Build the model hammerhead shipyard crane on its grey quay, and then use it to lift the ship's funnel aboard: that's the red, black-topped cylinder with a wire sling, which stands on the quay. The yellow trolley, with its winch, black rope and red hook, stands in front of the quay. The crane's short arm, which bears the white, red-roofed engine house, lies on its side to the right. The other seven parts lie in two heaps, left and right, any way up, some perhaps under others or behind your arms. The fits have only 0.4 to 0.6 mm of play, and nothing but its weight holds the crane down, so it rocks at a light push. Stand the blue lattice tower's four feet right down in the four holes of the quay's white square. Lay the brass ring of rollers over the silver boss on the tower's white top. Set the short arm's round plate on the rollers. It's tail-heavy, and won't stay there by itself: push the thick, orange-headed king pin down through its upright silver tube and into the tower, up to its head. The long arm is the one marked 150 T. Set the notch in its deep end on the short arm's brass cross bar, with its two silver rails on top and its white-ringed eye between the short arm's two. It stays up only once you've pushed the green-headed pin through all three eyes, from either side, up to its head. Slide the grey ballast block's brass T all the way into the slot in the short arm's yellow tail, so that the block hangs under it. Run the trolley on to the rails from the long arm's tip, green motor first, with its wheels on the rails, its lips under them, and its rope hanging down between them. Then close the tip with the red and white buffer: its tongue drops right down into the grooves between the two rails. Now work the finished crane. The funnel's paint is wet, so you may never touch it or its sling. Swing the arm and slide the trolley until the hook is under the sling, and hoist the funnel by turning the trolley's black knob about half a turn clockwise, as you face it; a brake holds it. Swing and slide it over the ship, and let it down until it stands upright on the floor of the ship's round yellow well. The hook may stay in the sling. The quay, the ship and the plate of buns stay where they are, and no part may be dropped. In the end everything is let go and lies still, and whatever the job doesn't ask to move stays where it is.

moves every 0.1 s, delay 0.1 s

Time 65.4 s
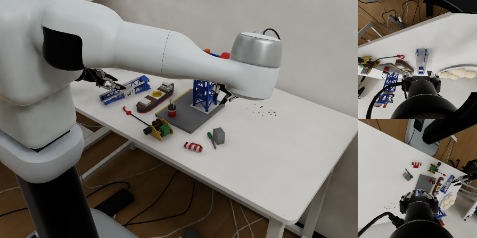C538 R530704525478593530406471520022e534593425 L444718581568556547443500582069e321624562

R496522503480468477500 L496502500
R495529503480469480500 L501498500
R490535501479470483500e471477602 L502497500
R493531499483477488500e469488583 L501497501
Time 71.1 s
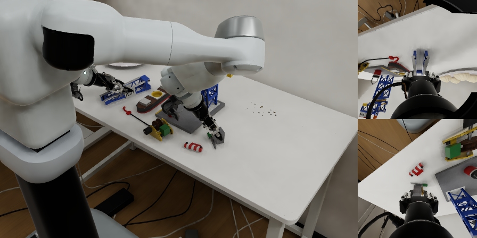C538 R535724517546586522464496593043e535605435 L452725587568556548442500582049e329631563

R518465503520500500490e504493438
R523466502527502502490e499499424
R525476495530509508490
R527481492532514512490
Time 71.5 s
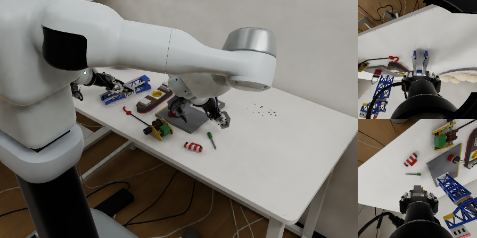C538 R542711521542574553470456585043e534604415 L452725587568556548442500582049e329631563

R526487493532519517490
R525495492530522521490
R524503493527524525490e487517471
R520509495526524529490e488519480
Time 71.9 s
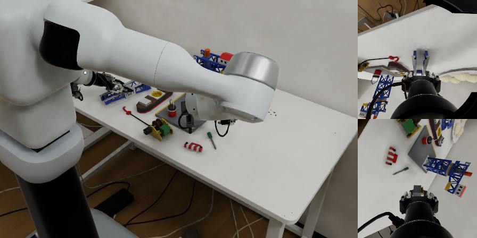C538 R550709521538560571516420559043e530608399 L452725587568556548442500582049e329631563

R515514496525525532490
R512518496523525533490
R509517499522524534490
R507518500521524535490
